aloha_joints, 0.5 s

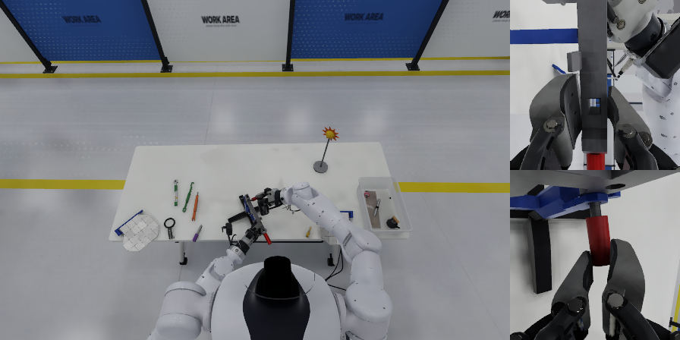R joints -26 -71 22 -62 -105 -38 -16, 536 50 139, 24 78 -58, 71 27 65, 15. L joints 97 -66 -62 -107 -7 -7 -2, 388 44 158, 82 -58 -6, 3 -6 100, 22. Camera -94 26 1335, 55 3 -84, 2 -100 -3
[1.700, -1.160, -1.074, -1.873, -0.124, -0.117, -0.034, 0.18, -0.459, -1.233, 0.376, -1.086, -1.836, -0.656, -0.281, 0.13]

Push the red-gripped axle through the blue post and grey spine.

[1.700, -1.160, -1.074, -1.873, -0.124, -0.116, -0.033, 0.00, -0.476, -1.239, 0.383, -1.107, -1.828, -0.657, -0.235, 0.00]
